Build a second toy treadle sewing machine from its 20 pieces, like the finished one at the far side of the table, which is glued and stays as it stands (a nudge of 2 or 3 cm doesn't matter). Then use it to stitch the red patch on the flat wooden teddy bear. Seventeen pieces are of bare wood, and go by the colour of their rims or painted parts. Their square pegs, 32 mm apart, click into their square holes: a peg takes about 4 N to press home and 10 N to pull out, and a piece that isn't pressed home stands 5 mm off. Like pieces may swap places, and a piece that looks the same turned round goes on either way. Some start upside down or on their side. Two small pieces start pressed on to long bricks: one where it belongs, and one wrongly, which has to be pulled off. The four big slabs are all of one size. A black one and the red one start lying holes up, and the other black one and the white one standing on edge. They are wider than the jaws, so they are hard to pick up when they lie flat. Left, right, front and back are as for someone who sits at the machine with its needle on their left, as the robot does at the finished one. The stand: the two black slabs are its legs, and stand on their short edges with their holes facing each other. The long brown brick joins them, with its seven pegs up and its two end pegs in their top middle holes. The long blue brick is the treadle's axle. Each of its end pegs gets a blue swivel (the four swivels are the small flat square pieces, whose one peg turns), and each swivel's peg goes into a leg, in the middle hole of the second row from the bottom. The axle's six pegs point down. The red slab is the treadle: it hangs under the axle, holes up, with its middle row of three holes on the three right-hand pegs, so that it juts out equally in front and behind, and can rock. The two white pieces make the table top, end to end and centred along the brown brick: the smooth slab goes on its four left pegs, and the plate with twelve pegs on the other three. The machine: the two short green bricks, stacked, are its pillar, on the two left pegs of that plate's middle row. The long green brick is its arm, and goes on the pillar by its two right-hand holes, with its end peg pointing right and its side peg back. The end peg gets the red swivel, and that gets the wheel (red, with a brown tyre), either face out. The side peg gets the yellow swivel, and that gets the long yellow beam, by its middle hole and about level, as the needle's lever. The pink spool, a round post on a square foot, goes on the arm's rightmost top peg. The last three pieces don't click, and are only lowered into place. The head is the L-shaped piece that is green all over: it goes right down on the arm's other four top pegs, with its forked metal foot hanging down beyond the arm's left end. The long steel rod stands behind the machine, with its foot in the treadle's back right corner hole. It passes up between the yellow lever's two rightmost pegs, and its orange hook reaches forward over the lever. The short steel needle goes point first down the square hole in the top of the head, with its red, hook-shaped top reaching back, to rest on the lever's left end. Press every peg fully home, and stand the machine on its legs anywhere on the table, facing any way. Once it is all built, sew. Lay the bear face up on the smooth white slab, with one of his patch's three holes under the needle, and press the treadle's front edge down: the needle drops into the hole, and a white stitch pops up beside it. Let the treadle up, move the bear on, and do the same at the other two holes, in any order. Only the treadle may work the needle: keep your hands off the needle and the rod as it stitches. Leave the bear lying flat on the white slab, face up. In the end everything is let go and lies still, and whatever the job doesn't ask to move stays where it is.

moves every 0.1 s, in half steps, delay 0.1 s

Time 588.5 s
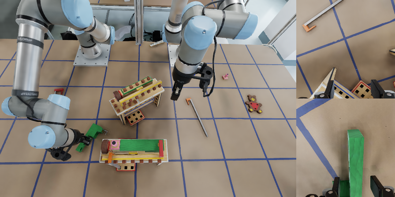C560 R425697299510596524408500540050 L536631332500600500468500405059

R502504502
R500502500500500500460
R500500500500500500471
R500500500500500500483
R500500500500500500483
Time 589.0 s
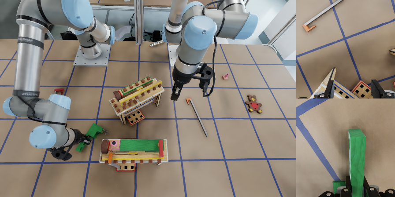C560 R425698299510596524408500540017 L536631332500600500468500405059

R500500500500500500483
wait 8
R500488500
R500476500
R500464500
R500462500
R502454500
R504452504
R506450506
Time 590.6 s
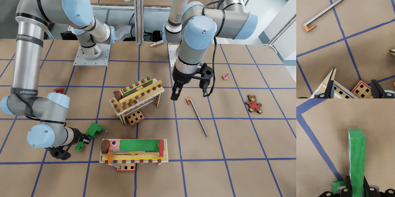C560 R425694300510596525408500540017 L536631332500600500468500405059

R508448508
R508446508
R508446508
R506456506
R508456508
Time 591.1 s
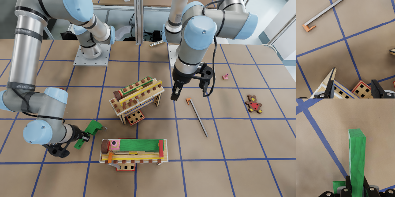C560 R426688301510596525408500540017 L536631332500600500468500405059

R508456508
R510452510
R510450512
R512448514
R512448514
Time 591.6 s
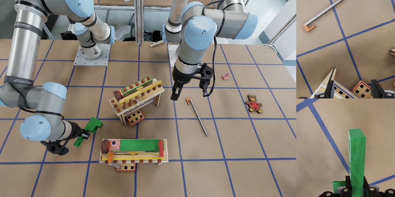C560 R428681303510596525408500540017 L536631332500600500468500405059

R512448514
R510454512
R510454514 L498496502500500500514
R510454514 L498492504500500500514
R510452514 L496488506500500500514
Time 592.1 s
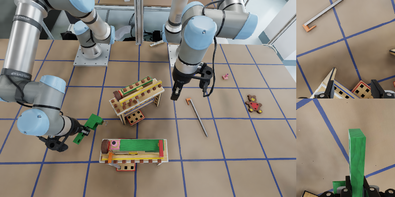C560 R429675305510596525408500540017 L536631332500600501468500405059

R512450514 L496484506498500500514
R512450516 L494480508
R512448516 L494480508
R512448514 L494480508
R510454512 L496482506
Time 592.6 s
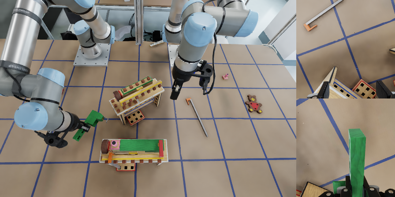C560 R431669307510596525408500540017 L536629334500600500468500405073

R510454512500502498490 L496482508
R510454512 L496480510500502502500
R512452514500504496490 L494476512
R512448514502506496490 L494474512
R512448516502506496490 L492472512498504504500
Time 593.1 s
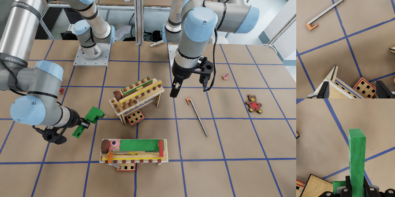C560 R433663309512596525409500541017 L535627335499600500467500406073

R512446516502506496490 L492472512498504504500
R512448516502506496490 L492472514498504504500
R510454512500506496490 L492476512
R510454512500508494490 L492478510498506506500
R510454512502508494490 L492480510498508508500
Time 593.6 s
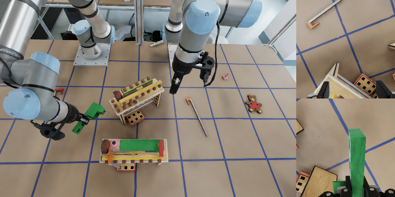C560 R434657312514595526410502544017 L534623337498600500466499406073

R510452514502510494490 L492482510498510510500
R510450516504510492490 L494482510498510512500
R512448516504510492490 L494484512498512512500
R512448516504510492490 L494484512498512512500
R512446516504510492490 L494484512498512512500
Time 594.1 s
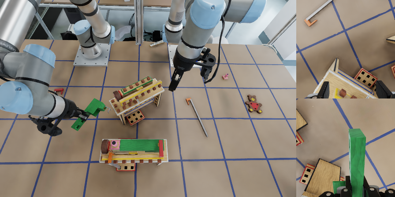C560 R436651314519594527412504548017 L533621338493600499461496408073

R510454512502508494490 L496486510498510510500
R510454512502508494490 L494486512498510510500
R510454514502510494490 L494488512498510510500
R510452514504510494490 L494488514498510512500
R510450516504510492490 L492488514496510512500
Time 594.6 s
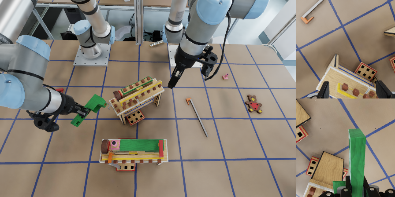C560 R438644316524593528415506552017 L532619340487599499456493410073

R510448516504510492490 L492488516496512512500
R512448516504510492490 L492488516496512512500
R512448516504510492490 L492486514496512512500
R510454514504510494490 L494488512498510510500
R512456516504510494490 L494490512498510512500
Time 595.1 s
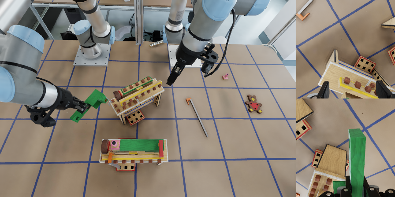C560 R440638319529591529418508556017 L531617342481598498452489413073

R512458520504510494490 L492490514498510512500
R516458522504510494490 L492492516498510512500
R516456524504510494490 L492492516498512512500
R518456526504510494490 L492492516498512512500
R518456526504510492490 L492490518498512512500
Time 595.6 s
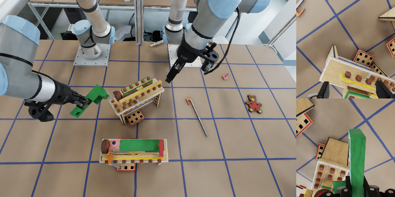C560 R442632322533589530421509561017 L530616344475597498448485416073

R518456526504510492490 L492490518498512512500
R516462522504508494490 L492492514498510510500
R518468526504508494490 L492492514498510510500
R520472528506510494490 L492494514498510510500
R522474532506510494490 L492494516498510512500
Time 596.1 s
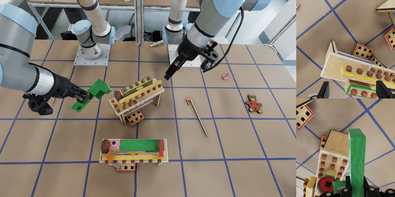C560 R445627325538588531424510565017 L529614346469595499444481419073

R524474536506510494490 L492494518496512512500
R526474536506510494490 L490494518496512512500
R526474538506510492490 L490494518496512512500
R528476538506510492490 L490494518498512512500
R524480532506508494490 L492494516498510510500
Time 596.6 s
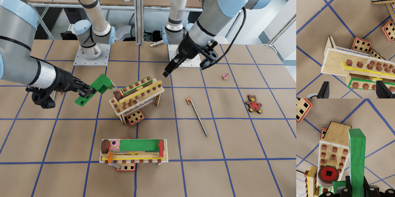C560 R449623331543585531428510569017 L527614349463593500440476424073

R524484534506508494490 L492494516498510510500
R524486534506508494490 L492494516498510512500
R526488538506510494490 L492496516498510512500
R528490540506510494490 L492496518498510512500
R530492540506510494490 L492496518498512512500
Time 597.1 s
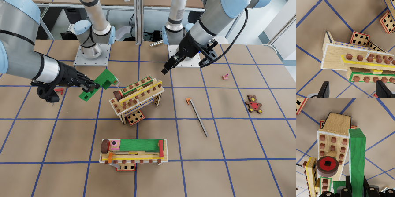C560 R453622336547582532432510573017 L526613352458591501438472427073

R530492540506510494490 L490496518498512512500
R530492540506510494490 L490496518496512512500
R526492534506508494490 L492496516498510510500
R526494534506508494490 L492496516498510510500
R526494536506508494490 L492496516498510510500
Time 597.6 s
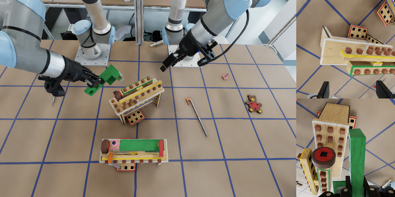C560 R457621341551580533436509576017 L525612354453588503435467431073

R528494538506510494490 L492496518498510512500
R528494540508510494490 L492496518498510512500
R530494540508510494490 L490496518496512512500
R530496540508510494490 L490496518496512512500
R530496540508510494490 L490496518496512512500
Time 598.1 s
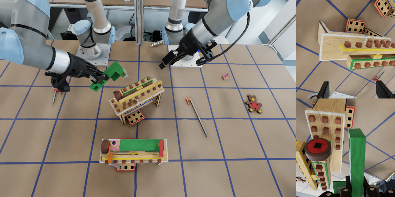C560 R462621347555577534440508580017 L524612357448585505433463435073

R526496534506508494490 L492496516498510512500
R526496534506508494490 L492498516498510512500
R526496536506508494490 L492498516498510512500
R528496538506508494490 L492498516498510512500
R528494540506510494490 L492496518498510512500
